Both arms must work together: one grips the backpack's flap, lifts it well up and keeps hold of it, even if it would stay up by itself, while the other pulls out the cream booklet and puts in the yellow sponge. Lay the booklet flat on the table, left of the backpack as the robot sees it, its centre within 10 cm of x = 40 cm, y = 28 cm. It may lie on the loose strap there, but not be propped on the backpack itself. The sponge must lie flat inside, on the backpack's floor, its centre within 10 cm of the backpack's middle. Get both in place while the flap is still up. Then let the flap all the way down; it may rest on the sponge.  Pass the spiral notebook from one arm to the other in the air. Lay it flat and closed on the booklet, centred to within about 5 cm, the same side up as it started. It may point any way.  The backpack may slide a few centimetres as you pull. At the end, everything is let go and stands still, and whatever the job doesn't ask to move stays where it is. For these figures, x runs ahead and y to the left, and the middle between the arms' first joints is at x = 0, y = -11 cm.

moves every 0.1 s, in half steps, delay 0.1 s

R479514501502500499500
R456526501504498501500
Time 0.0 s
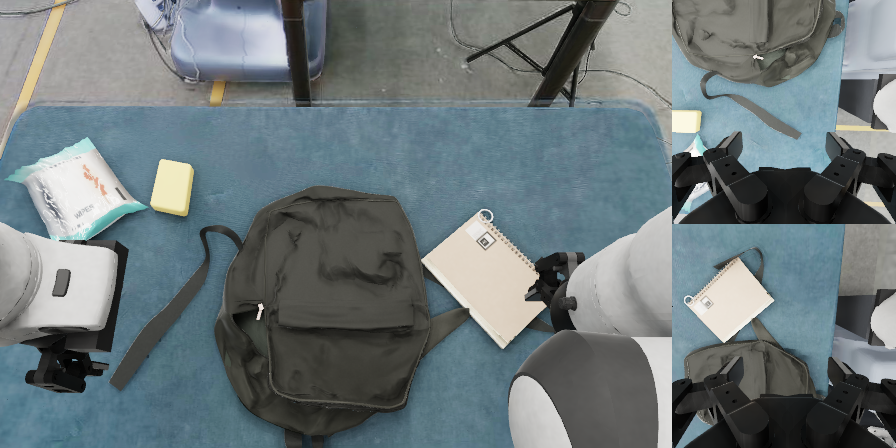C567 R554635273499600501500501400085e555554154 L433636277502600503500503400085e430553157

R413554501508496499500
R374578497511496500500
R347598494513496500500
R336608492513496500500
R336610492511496502500
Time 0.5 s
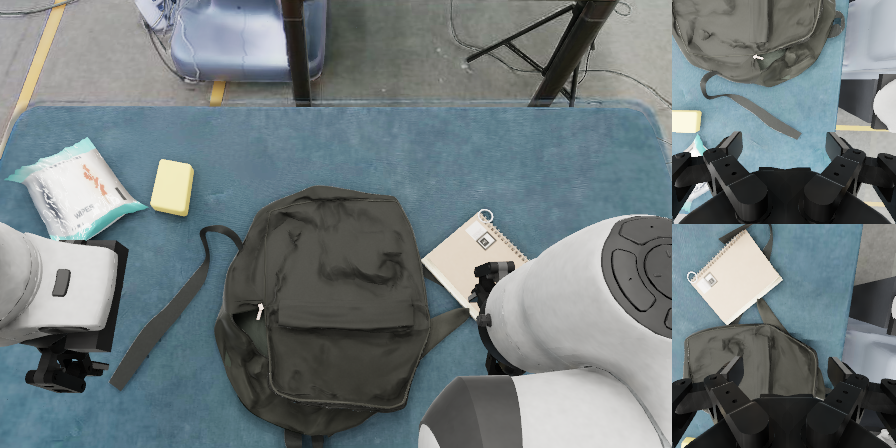C567 R537644274500600508504508400085e555553155 L433636277502600503500503400085e430553157

R339612493511496502500
R340612490511496502500
R338614485510496503500
R346610471508498504500
R353606462506498504500
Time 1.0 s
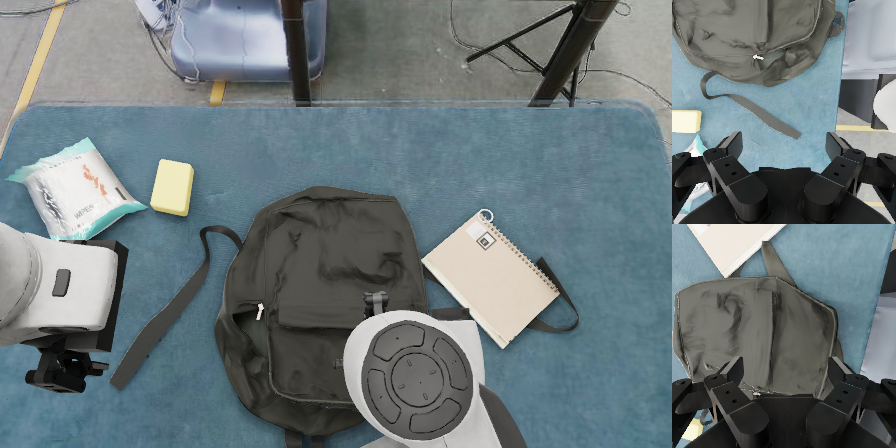C567 R507662273500598519508519402085e552550165 L433636277502600503500503400085e430553157

R383588462503498503500
R410568468503498501500
R450542486
R477522502
R493510509
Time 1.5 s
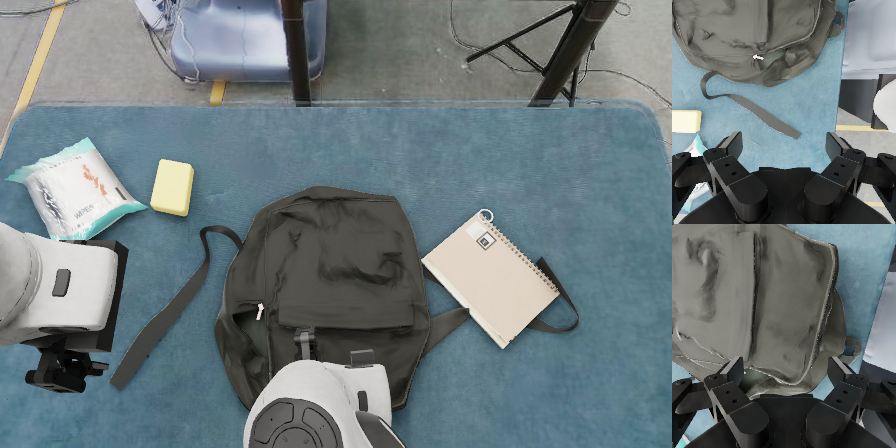C567 R488675266498597522510522403085e546547177 L433636277502600503500503400085e430553157

R499506509
R498506507
R498508505
R498508505
R498508505
R497508503
R497508503
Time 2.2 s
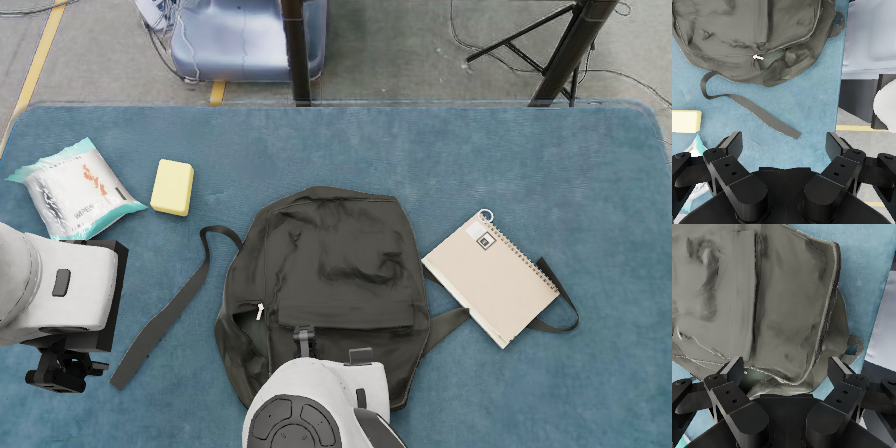C567 R488675266498597522510523403085e545547178 L433636277502600503500503400085e430553157

R497508503
R496506501
R496506501
R494506502
R496506501
R496506501
R496508501
R496508501
R496508501
R496508501
R496506501
R496506501
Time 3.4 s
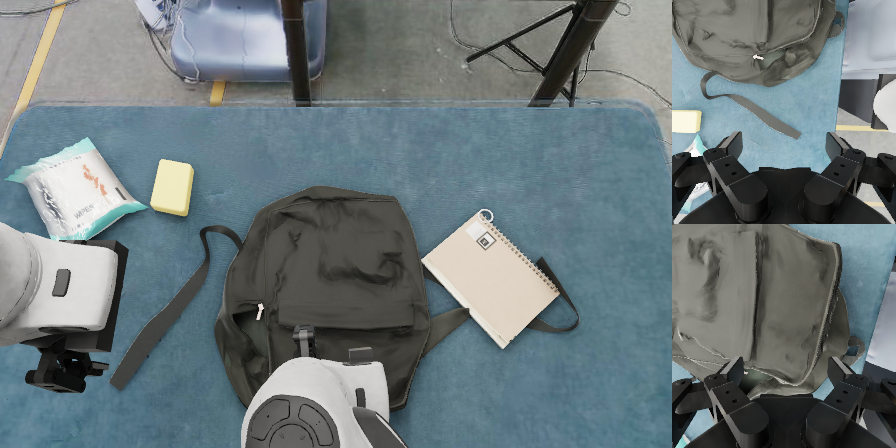C567 R488676267498597523510523403085e545547178 L433636277502600503500503400085e430553157

R496504501
hold
hold
hold
hold
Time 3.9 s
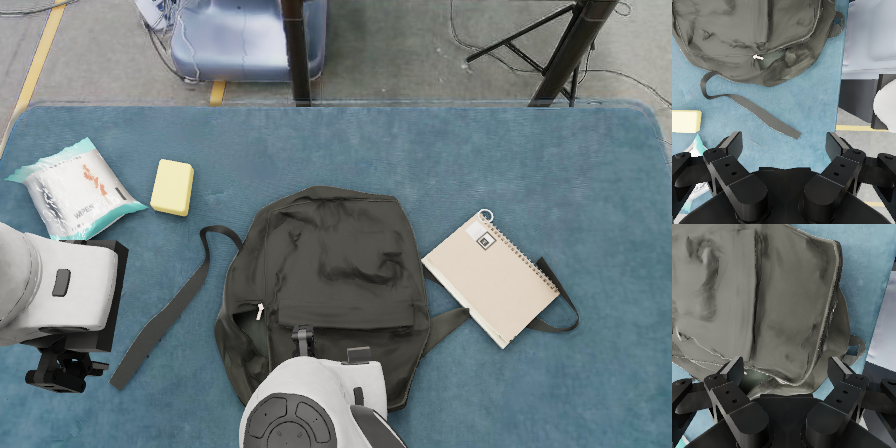C567 R488676267498597522509522403085e544547179 L433636277502600503500503400085e430553157

R501520504500498500500
R505538507500496500500
R505554509
R505562507
R504562505
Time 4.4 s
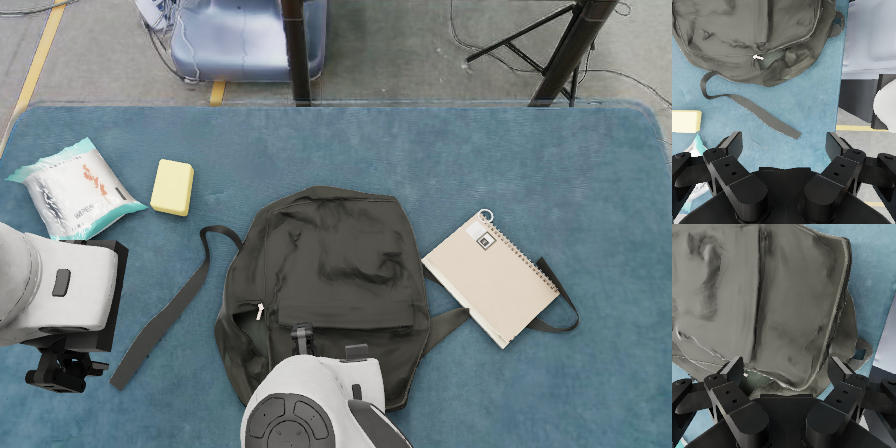C567 R488680268498597524511524404085e543547184 L433636277502600503500503400085e430553157

R504558505
R503540503
R501522502
R501508502
R499498504
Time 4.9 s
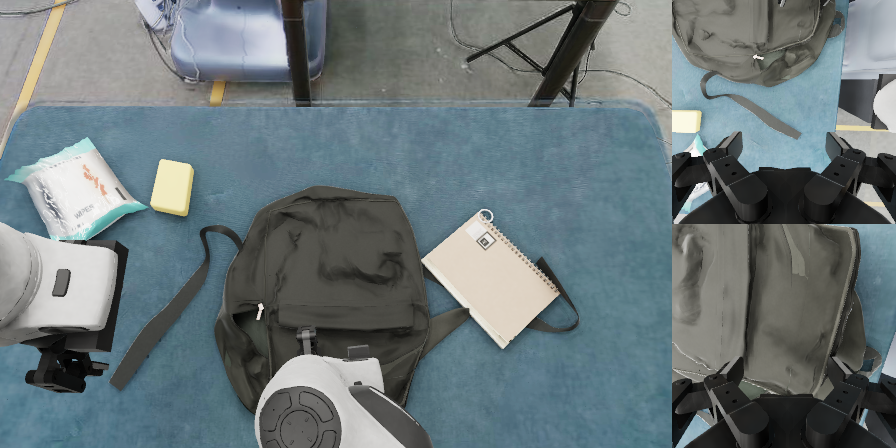C567 R488689269497598522511522403085e541547196 L433636277502600503500503400085e430553157

R501496504
R501496504
R503496503502500499460
R503496503502500499460
R503496503502500499460
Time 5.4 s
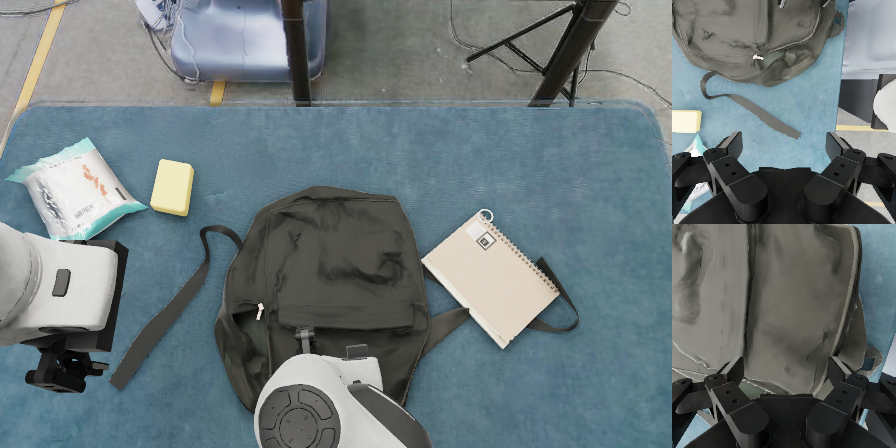C567 R488689269497598522511522403077e541547197 L433636277502600503500503400085e430553157

R505496502502500499460
R505498502502500499460
R505498502500500500460
R507498502500500500470
R507498502499500498485
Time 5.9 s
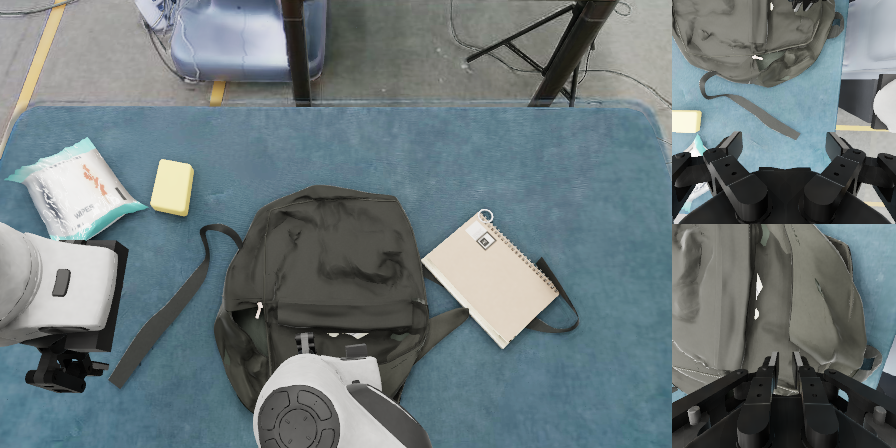C567 R487689269497597522511522403010e541547197 L433636277502600503500503400085e430553157

R509498501
R509500501
R509500501
R509500501
R509500501
R509500501
R509500501
R509500501
R508500499
R508500499
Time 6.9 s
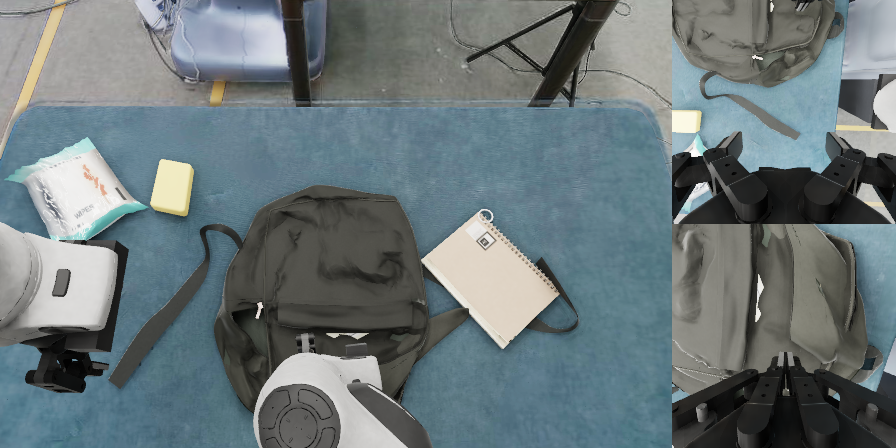C567 R487688270497597522511523403001e541547197 L433636277502600503500503400085e430553157

R506500498
R505500496
R505500496
R505500496
R505500496
R505500496
R505500496
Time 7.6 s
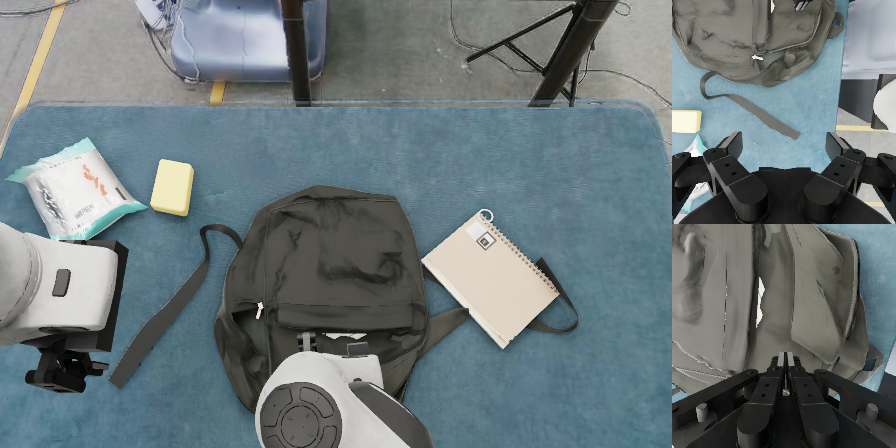C567 R488688270497597522511523403001e541547197 L433636277502600503500503400085e430553157

R502500495
R502500495
R499498496
R497498497
R495496498
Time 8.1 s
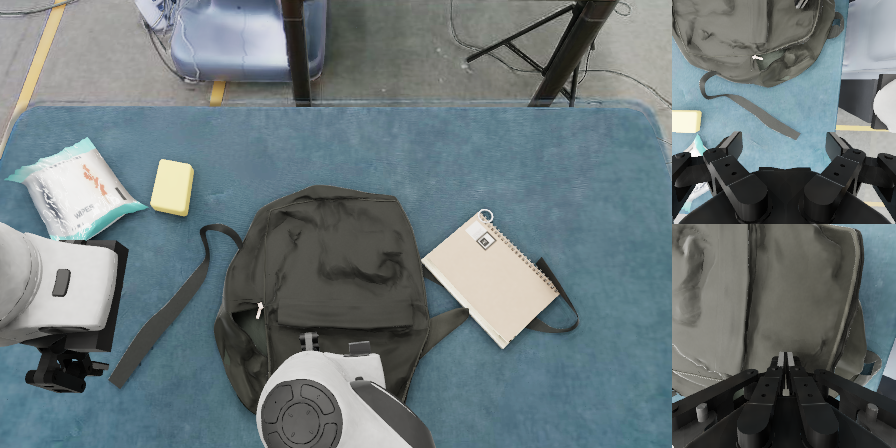C567 R489689270498598521512522403001e541547197 L433636277502600503500503400085e430553157

R495496498
R495496498
R495496498
R495496498
R495496498
R497496499
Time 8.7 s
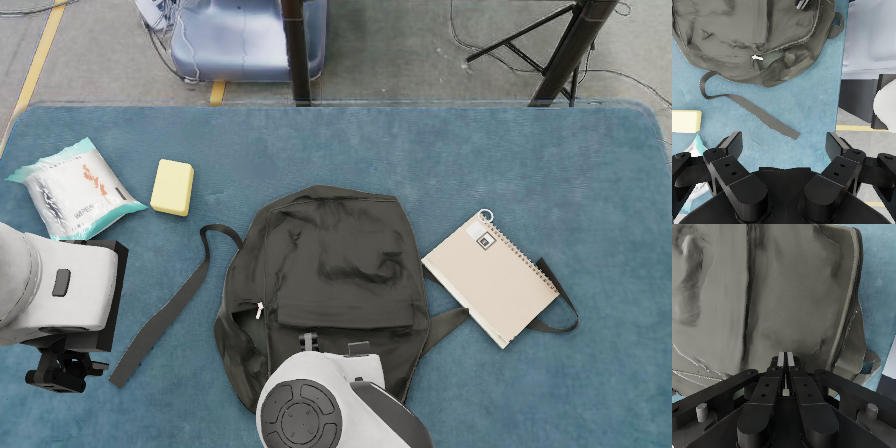C567 R488689269498598521511521403001e541547197 L433636277502600503500503400085e430553157

hold
hold
hold
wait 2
R501488497503500501527
R501478491503500501527
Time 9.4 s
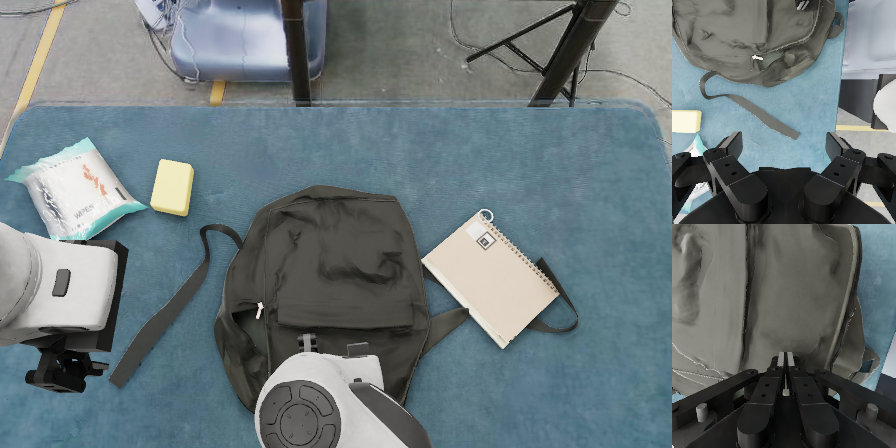C567 R488689269497598521511521403001e541547196 L433636277502600503500503400085e430553157

R502468487504500499540
R504462482503500497540
R508462480503500497540
R510462482503500497540
R512474487503500497536
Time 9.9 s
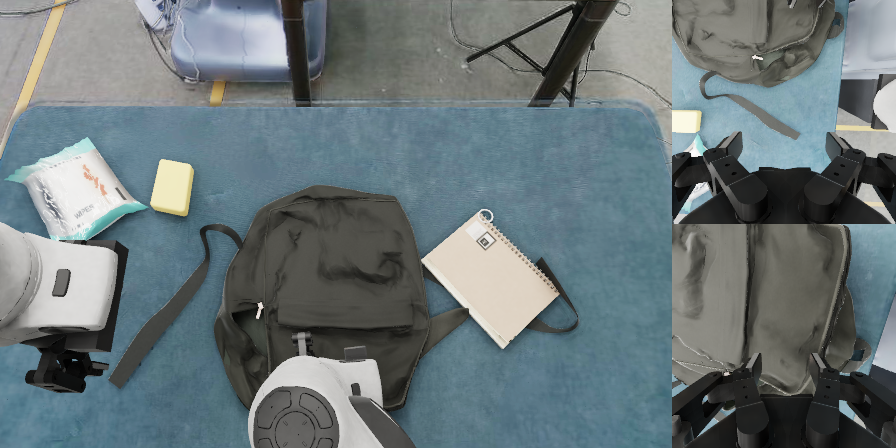C567 R486683267496598521511521403056e542546189 L433636277502600503500503400085e430553157

R514488491503500497523
R512510498501500497512
R511528500
R509540501
R505548507
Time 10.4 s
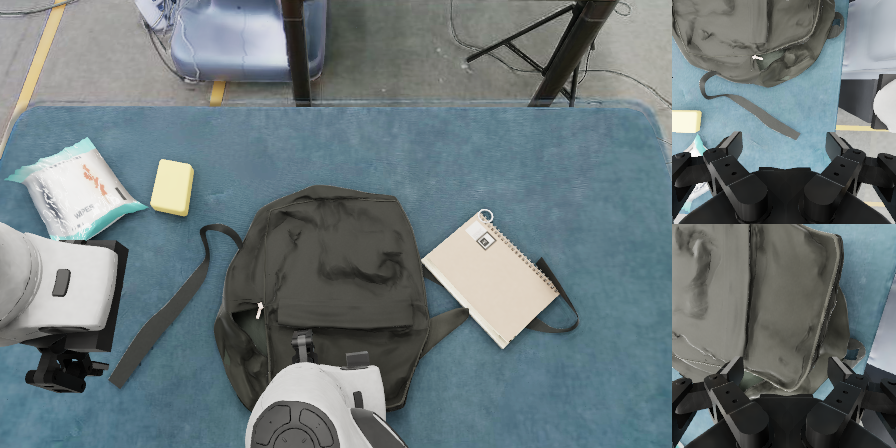C567 R488681266497597523512523403085e543547184 L433636277502600503500503400085e430553157

R499554509
R494556508
R491544503497502503500
R488532502496502506500
R485520501498502505500
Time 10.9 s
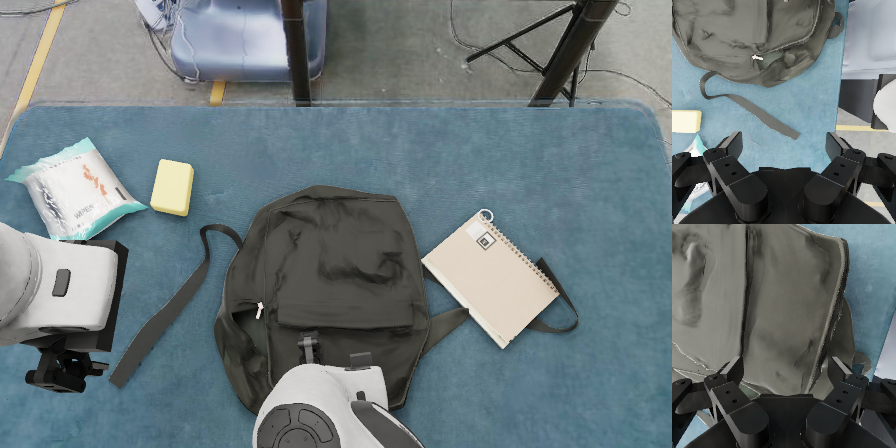C567 R490687267499597523513523404085e540547190 L433636277502600503500503400085e430553157

R484512503
R484510503
R485508505
R485508505
R487508505
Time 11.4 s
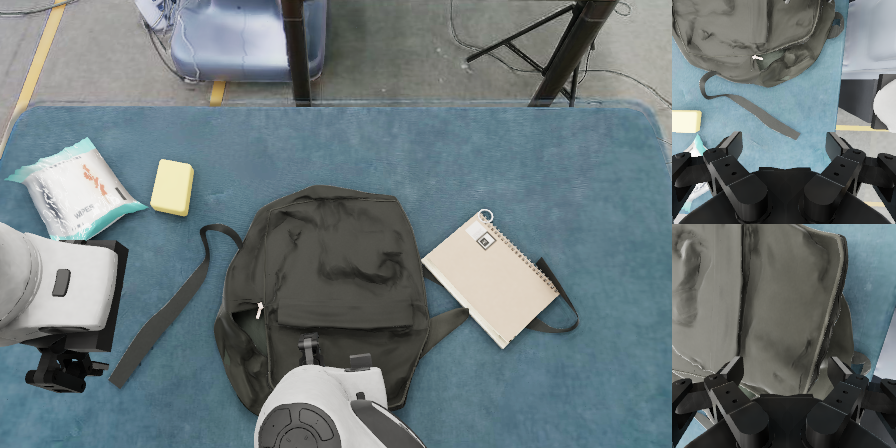C567 R490688266499597523512523403085e540547192 L433636277502600503500503400085e430553157

R487508505
R487508505
R487508505
R487508505
R489510504
R491510503
R492508501
R494504500
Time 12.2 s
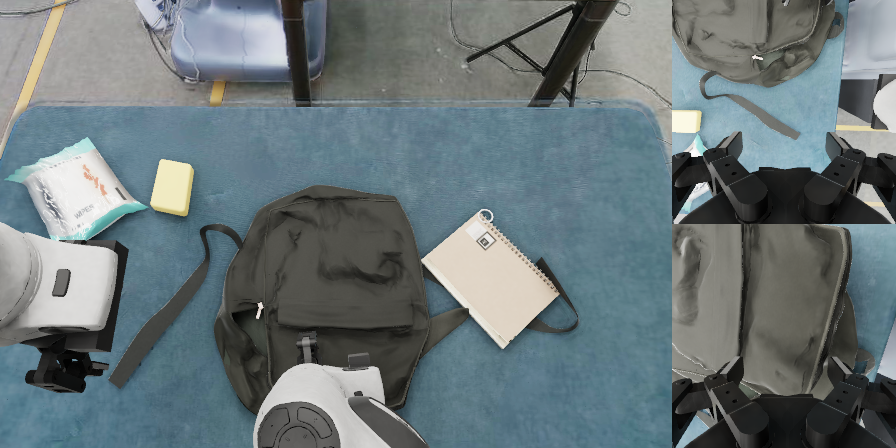C567 R488689267498597523511523403085e540547193 L433636277502600503500503400085e430553157

R496502499
hold
hold
hold
R499502498500500500474
R500502500498500501474
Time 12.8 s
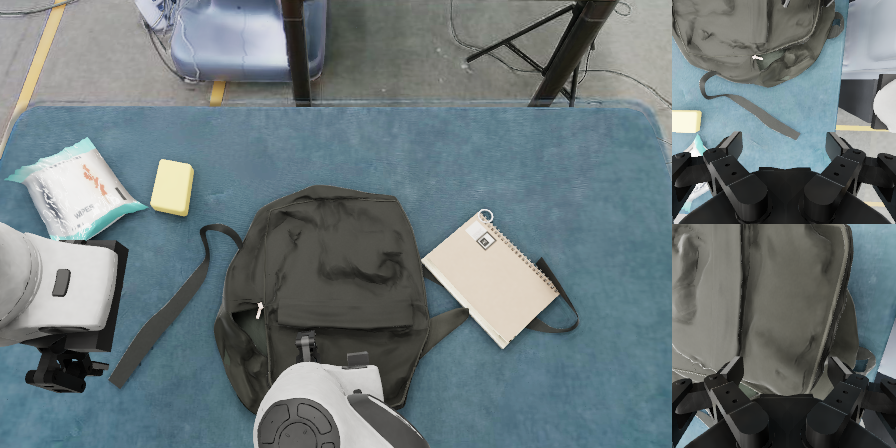C567 R488689267498597523511523403085e540547195 L433636277502600503500503400085e430553157

R500502500498500501476
R500500500498500501490
hold
hold
hold
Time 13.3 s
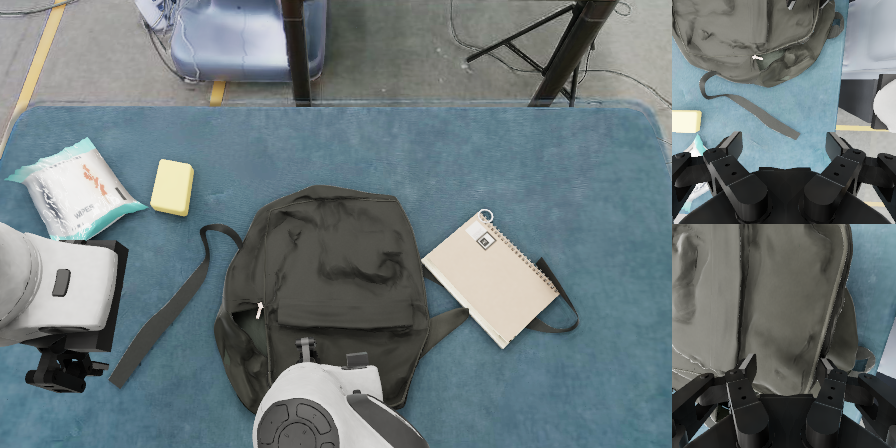C567 R488689267498597523511523403060e540547195 L433636277502600503500503400085e430553157

hold
hold
hold
hold
R497500499500498500474
R498500501500498500474
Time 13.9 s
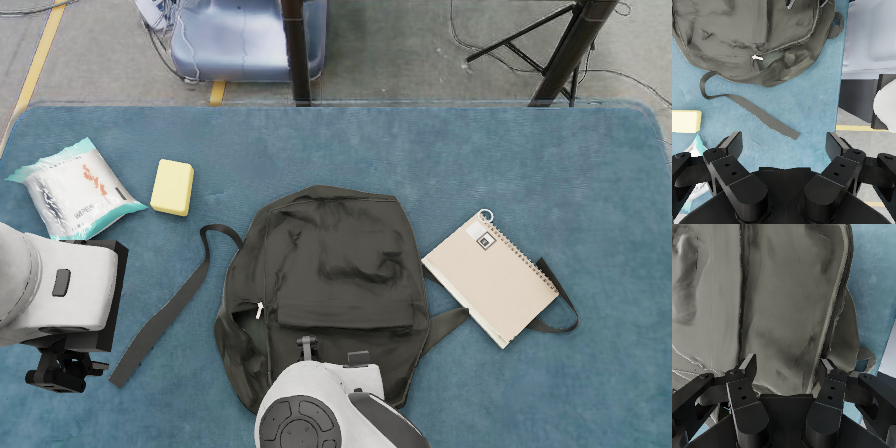C567 R488689267497597522511522403059e540547195 L433636277502600503500503400085e430553157

R499500504500500500460
R500500506500500500469
R500500511500500500466
R500500513500500500476
R502500512500500500487
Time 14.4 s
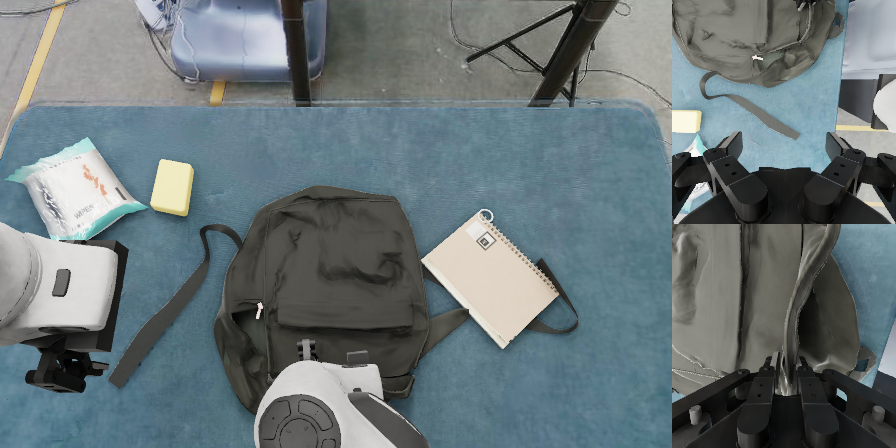C567 R488689267497597522511522403011e540547196 L433636277502600503500503400085e430553157

R503502509499498498492
R503500509501498497491
R503500509501498497491
R503500509
R503500509
R503500509
R503500509
R503500509
R503500509
R502500506
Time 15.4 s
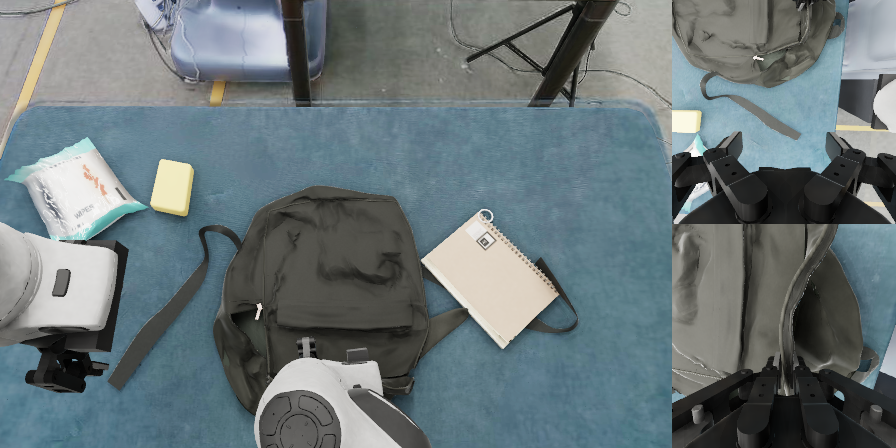C567 R488689268497598522511522403009e540547196 L433636277502600503500503400085e430553157

hold
hold
hold
hold
R501488504497502499491
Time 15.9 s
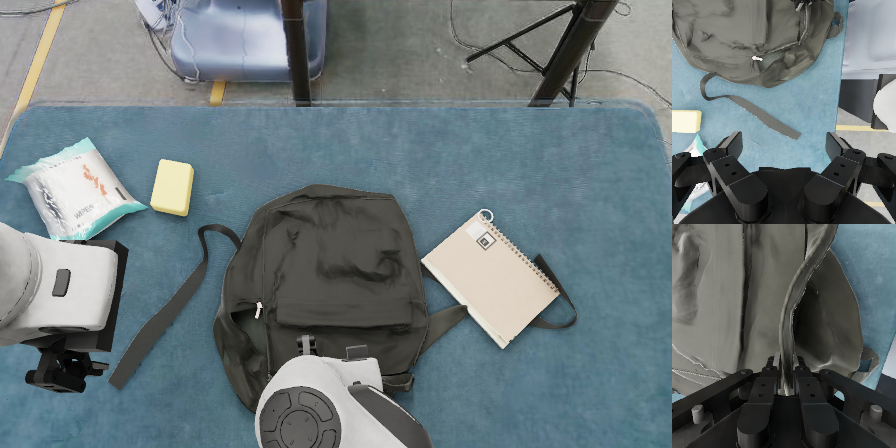C567 R488689269497598522512522403009e541547197 L433636277502600503500503400085e430553157

R502478506494502500491
R502462512487502500491
R502448516485500501491
R501424527479498501491
R502404535473498501491
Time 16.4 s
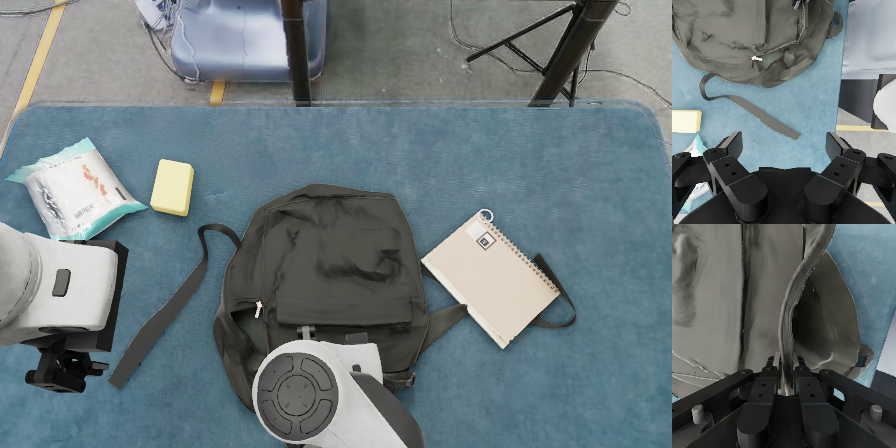C567 R488686271498599514511514402009e542547197 L433636277502600503500503400085e430553157

R501390551467496503491
R500388559463496502491
R497404565457494504491 L515518501500504500495
R490422567454494508491 L530534500502506499495
R484448576450496509491 L562570502502514499485
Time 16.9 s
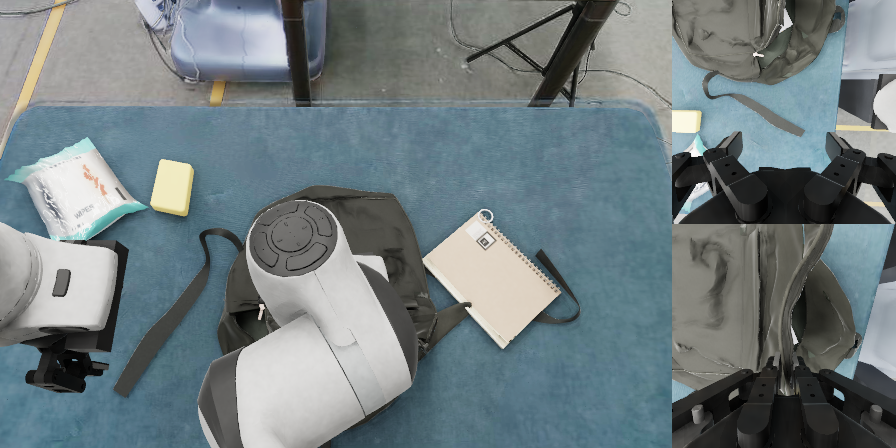C567 R491667283501600495511495401009e544547199 L433636277501600503499503400083e430553157

R479466586448496510491 L589602501502520499490
R479486596450496509491 L612628499502524499480
R477498603454494508491 L621642500502524499489
R475508593460494508491 L625648501499524498478
R474514583467494507491 L626648503499524498487
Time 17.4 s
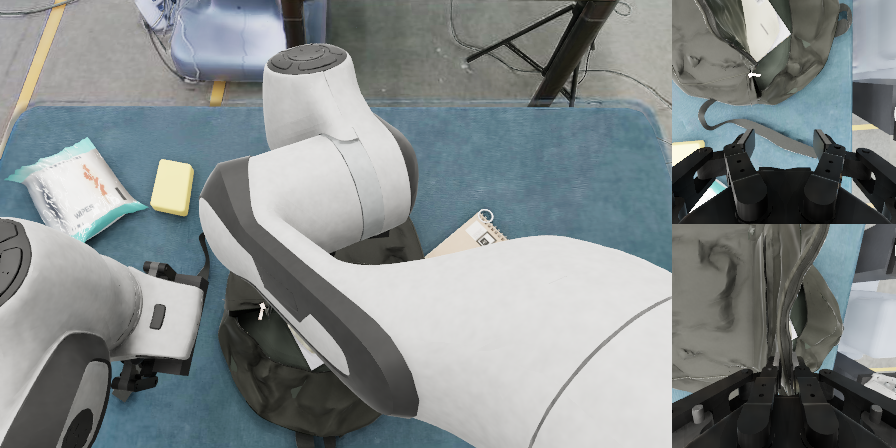C567 R492660299500594467511467406009e546553222 L448653277501600507485507401060e429551162

R472510552479494507491 L620638505497522499482
R471502527488492508491 L615628507497518499493
R472492505496492506491 L607618509497516499494
R475484494499492504491 L603610511497514497500
R477480489501492504491 L602604513497512497500
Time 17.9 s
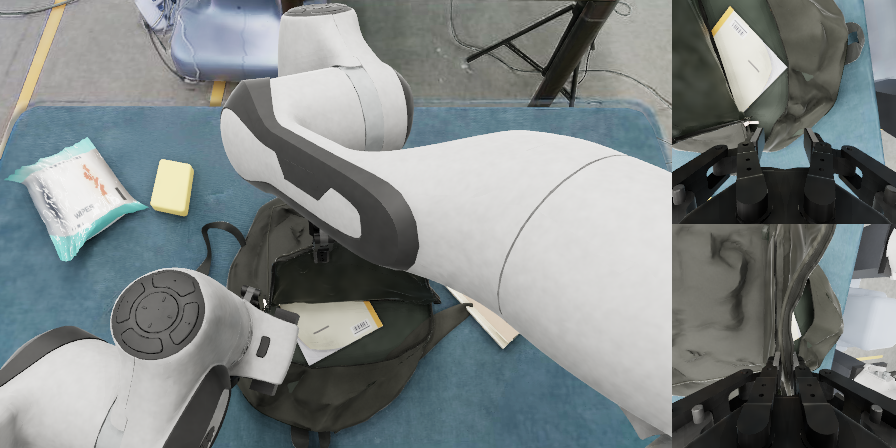C567 R492663309498590455511456411009e547562239 L467675278501600509470509405042e433546182

R477482489501492504491 L603600517497512497500
R479484488501492504491 L591586517497510499500
R481486488501492504491 L577574515498510501500
R481486488501492504491 L553552511497506499500
R481486488501492504491 L533532510
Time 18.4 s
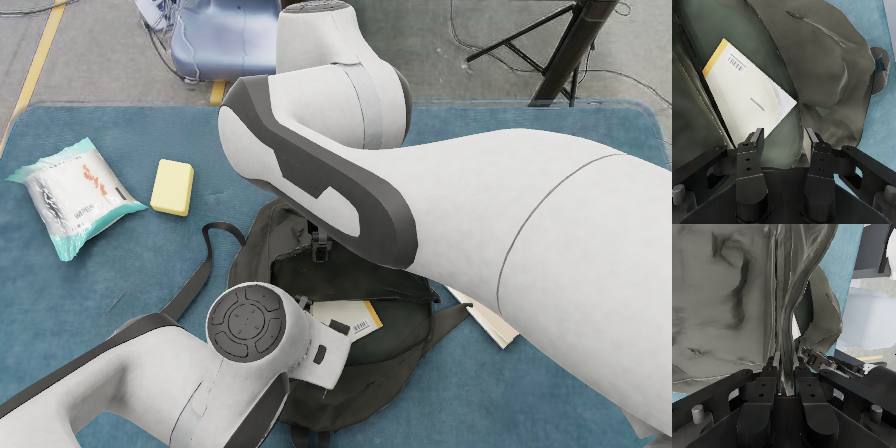C567 R491663309498590456511456411009e546562239 L482689279503600509462509408042e439546202

R481486488501492504491 L519516506
R481486488501492504491 L512508504
R483486487501492504491 L510506503
R488488489499494503491 L510508503
R493492492 L509508501
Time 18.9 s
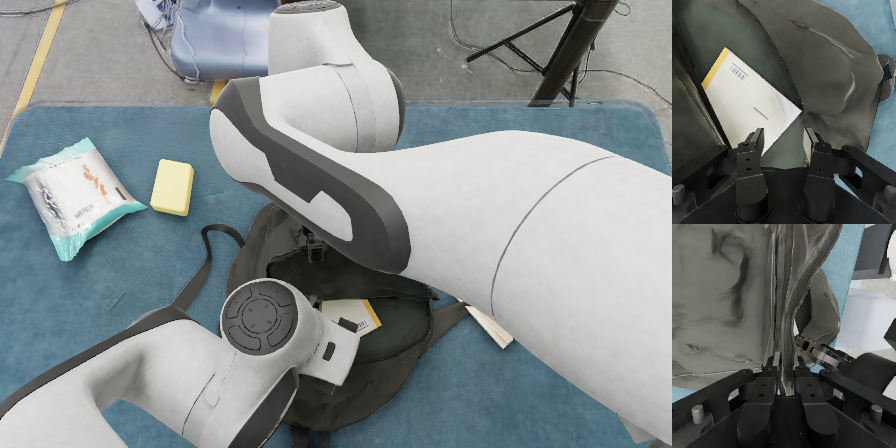C567 R489662308499590456514457411009e546562239 L484691280504600508462509408042e441547207

R495496493 L509508501
R497498492 L509508501
R497500492 L509508501
R497500492 L509508501
R498500494 L509508501
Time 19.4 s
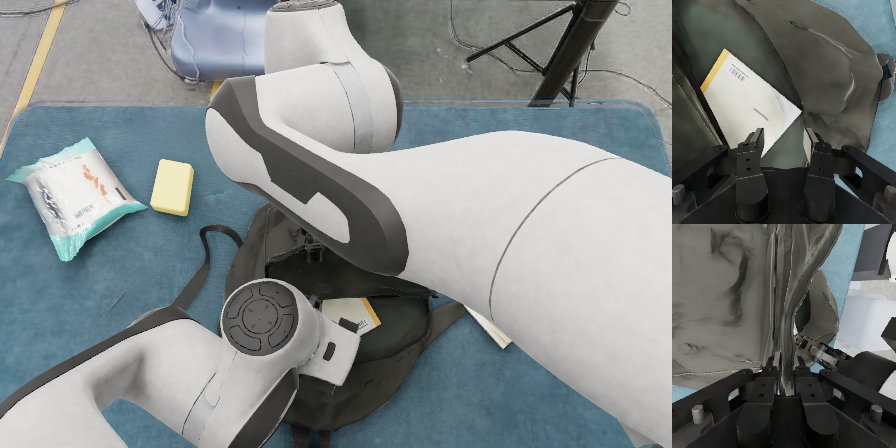C567 R489661308499590456514457411009e546562238 L484691280504600508461509408042e441547207

R498498494 L507508502
R498498494 L504506501
R498498494
R498500494
R498500494
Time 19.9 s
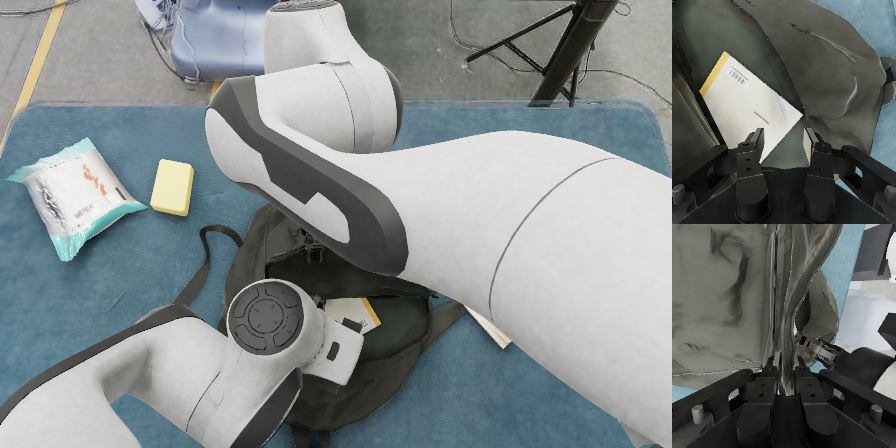C567 R489661308499590456515457411009e545562238 L485692280504600508461509408042e441548209

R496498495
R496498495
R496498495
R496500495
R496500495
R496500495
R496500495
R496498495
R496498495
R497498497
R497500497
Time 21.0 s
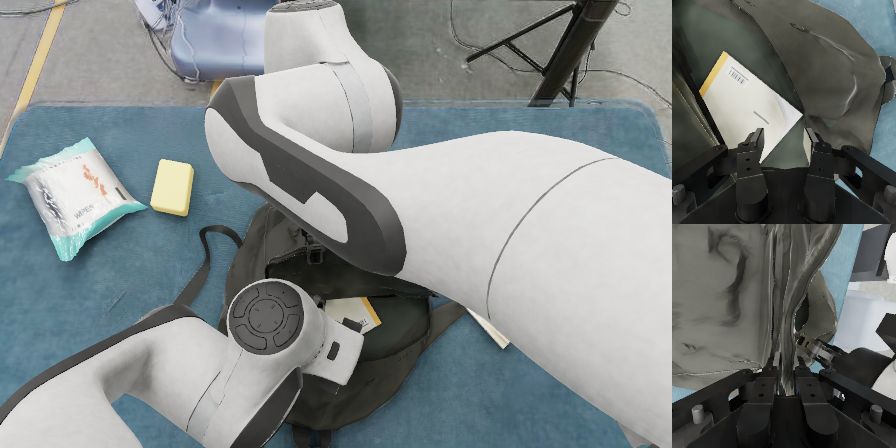C567 R489661307499590455515456411009e545562238 L485693280504600508462509408042e441548209

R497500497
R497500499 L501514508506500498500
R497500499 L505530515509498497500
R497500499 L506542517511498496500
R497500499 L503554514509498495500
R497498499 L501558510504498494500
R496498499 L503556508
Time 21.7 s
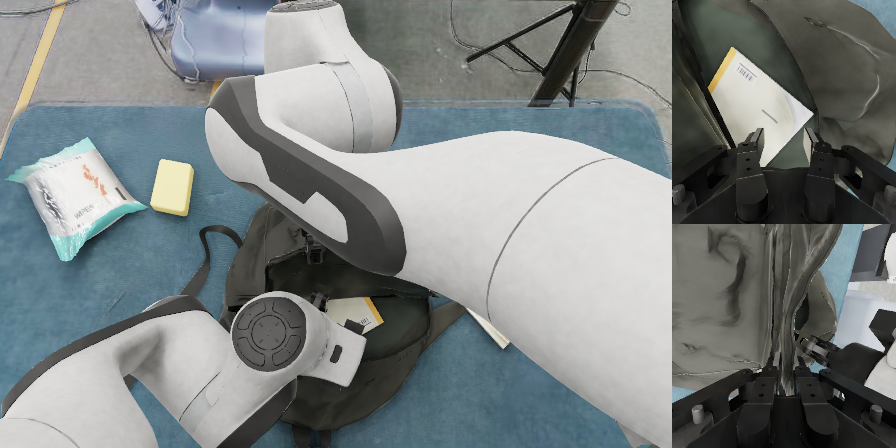C567 R489661307499589455515456412009e545562238 L486696284505599516462517409042e442549214

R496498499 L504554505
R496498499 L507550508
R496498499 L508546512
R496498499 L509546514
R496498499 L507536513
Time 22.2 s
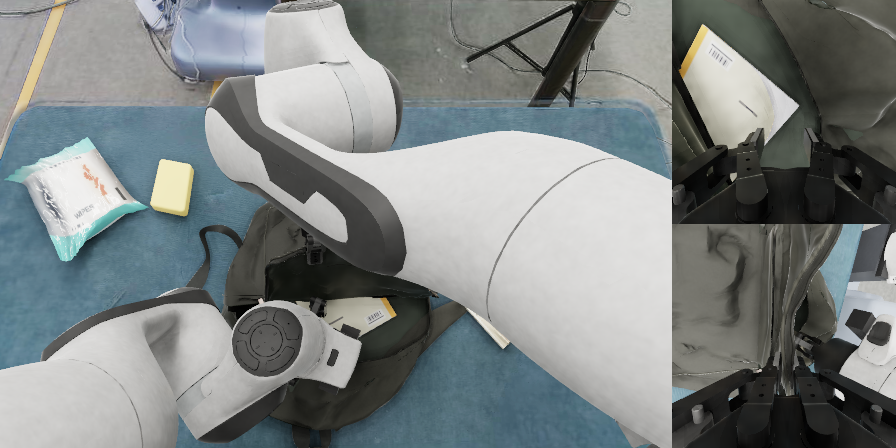C567 R489661307499589455515456412009e545562238 L486704284506598516463517409042e444553223

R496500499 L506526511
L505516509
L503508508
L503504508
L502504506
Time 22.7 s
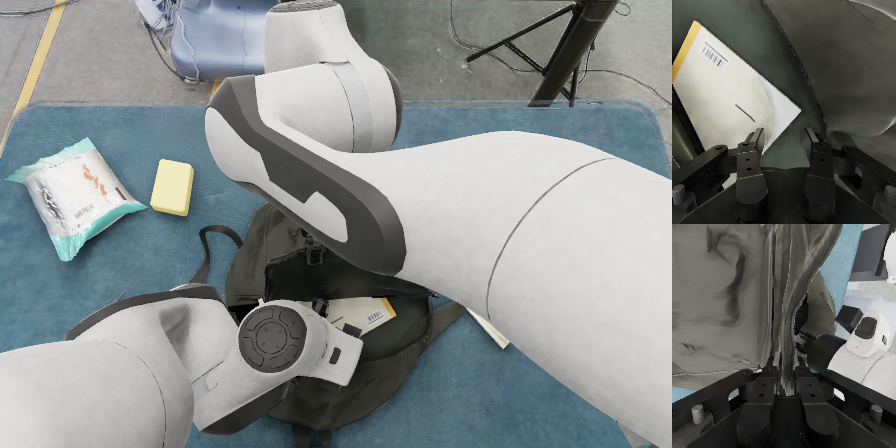C567 R489661307499589455515456412009e545562238 L487707285506599515463517409042e446555227

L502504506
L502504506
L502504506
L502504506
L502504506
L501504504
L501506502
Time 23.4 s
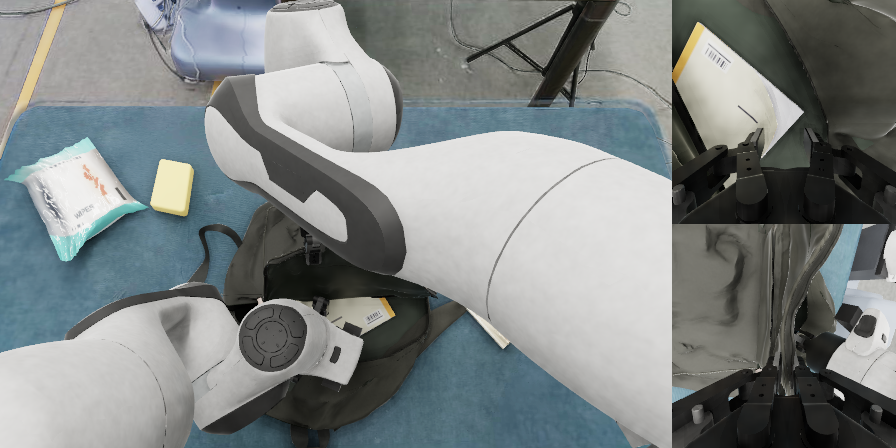C567 R489661307499589455515456412009e545562238 L487707285507599516463517409042e446555227

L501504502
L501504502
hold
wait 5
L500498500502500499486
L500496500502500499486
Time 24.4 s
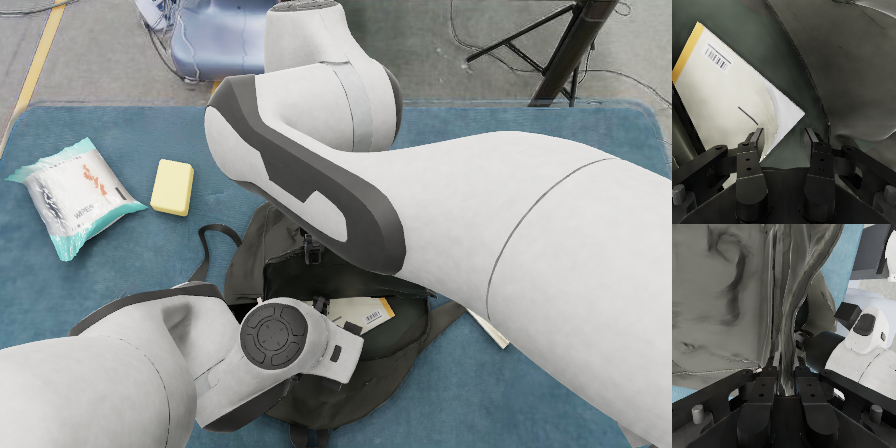C567 R489661307498589455515456411009e545562238 L487708285506599516463517409042e446555228

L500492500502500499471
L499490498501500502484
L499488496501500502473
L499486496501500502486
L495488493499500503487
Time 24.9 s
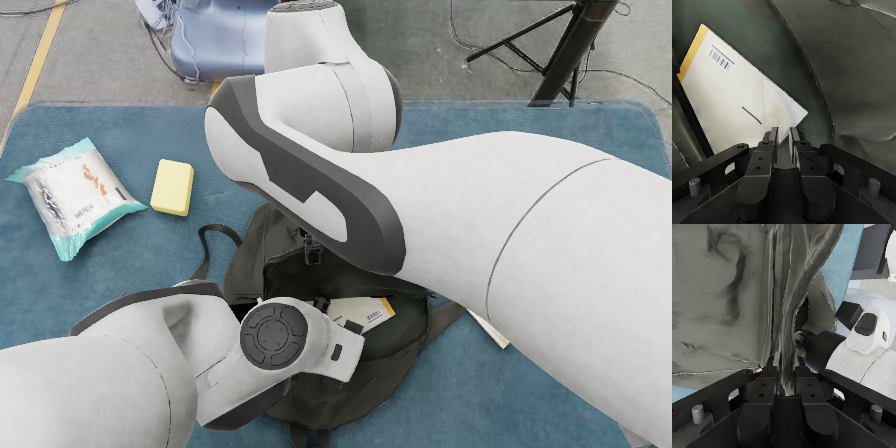C567 R489661307498589455515456411009e545562238 L488707286507598517463518409012e447555228

L492492490499500503490
L492496488497500503492
L492498488497500503492
L492498488497500503492
L492498488
L492498488
L492498488
L492498488
L492498488
R502498506 L490482484497500503516
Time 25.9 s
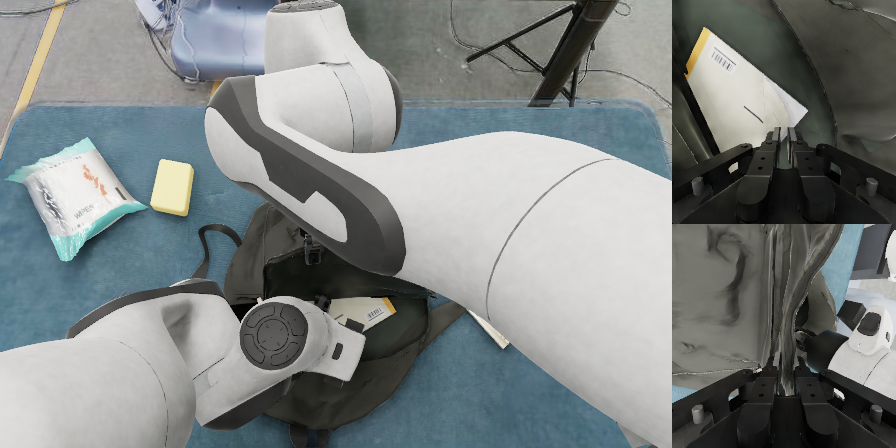C567 R489661307498589455515456411009e545562238 L488706287508598518463519409008e446555227

R501498515 L490464482497500503516
R501498515 L497452486501498502532
R501498515 L503440490503498501524
R501498515 L512440498508498499516
R501498515 L518446504513498500507
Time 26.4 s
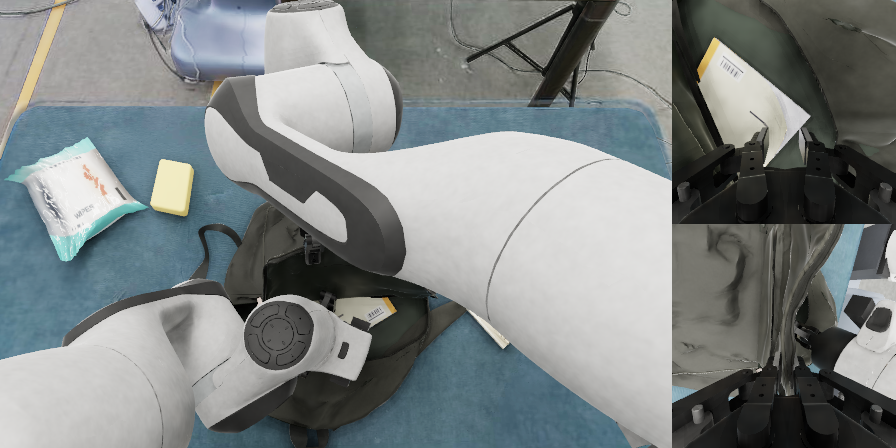C567 R489661307498590456515456411009e545562238 L491703287509598518464520409036e445554225

R502500512 L511458500511496500500
R501502510 L504468499506496500500
R503504508 L498476494
R502504506 L492480494
R502504506 L490480495
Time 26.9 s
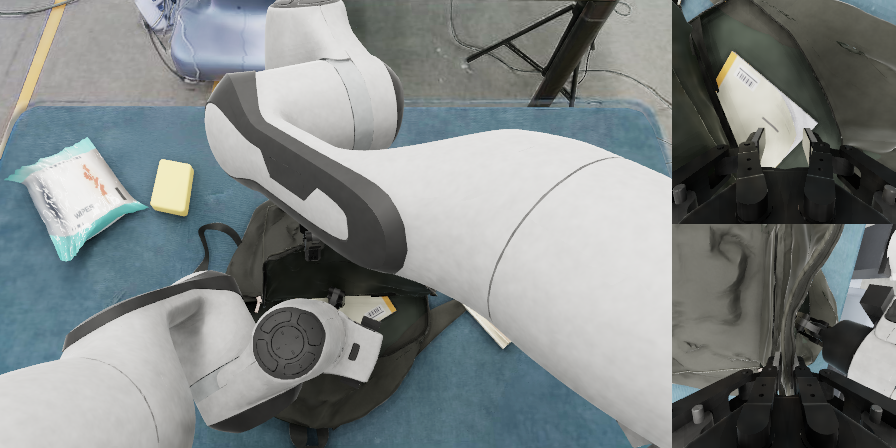C567 R488661308498590456515457411009e545562238 L494699288509597522465524409040e445552222

R502504506 L490480495
R502504506 L490480495
R502504506 L490480495
R501504504 L490480495
R501502504 L490480495
R503502501 L489484493
L488490489
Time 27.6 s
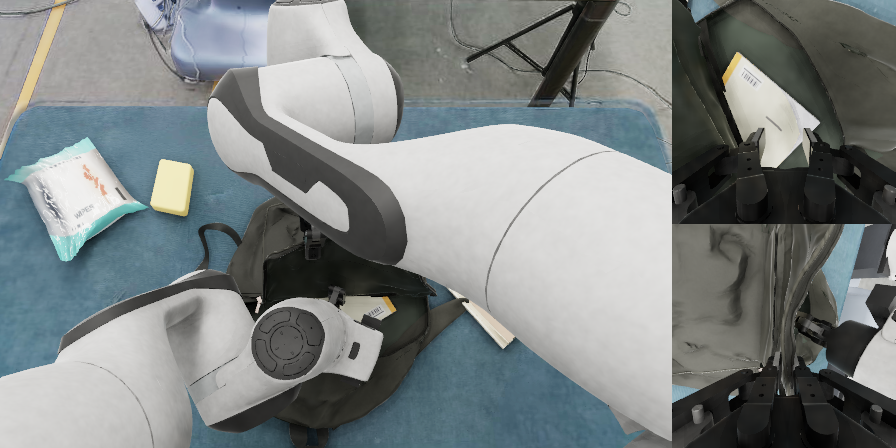C567 R488661309497589455515456412009e545563240 L494698289510597523465525410040e445552221

L488496489
L488500489
L490500491
L490500491
L490500491
L490500491
L490500491
L490500491
L490500491
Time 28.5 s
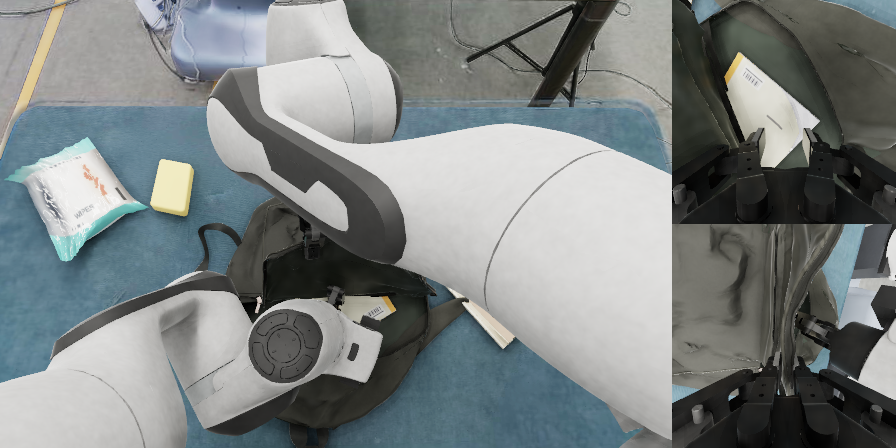C567 R488661309498589455515456412009e545563240 L494697288510597523465525410040e444551220

L491500493
L494498496
L497498497
hold
hold
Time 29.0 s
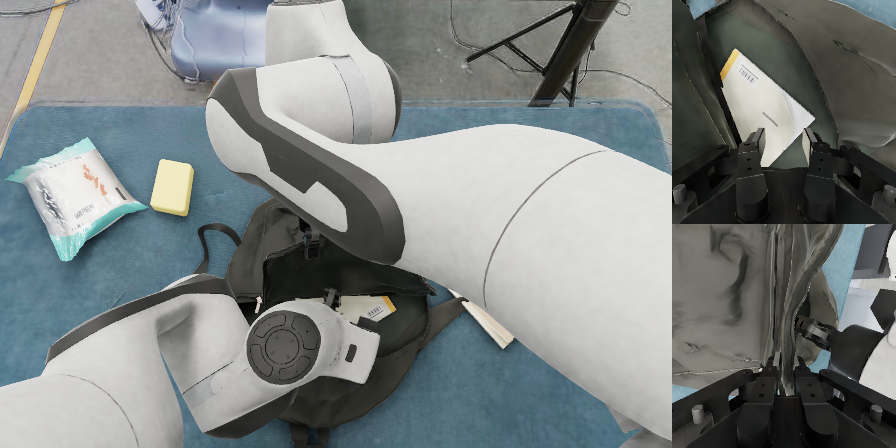C567 R488661309498589455515456412009e545563240 L493697287509597523467524409040e444551219

hold
hold
hold
hold
hold
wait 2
